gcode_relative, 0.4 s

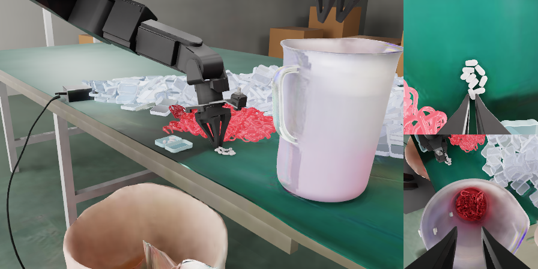R 451 -318 300, 9 24 -97, 94 -34 0, 33. L 417 -79 14, 0 -27 -96, -100 1 0, 8. Camera -161 -726 337, 60 73 -33, 77 -63 1

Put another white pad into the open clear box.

T1 G91 G1 X0.0 Y0.0 Z0.0 A0.0 B0.0 C0.0 S33.6
T2 G91 G1 X-10.7 Y7.5 Z18.6 A-0.7 B0.0 C0.7 S1.4
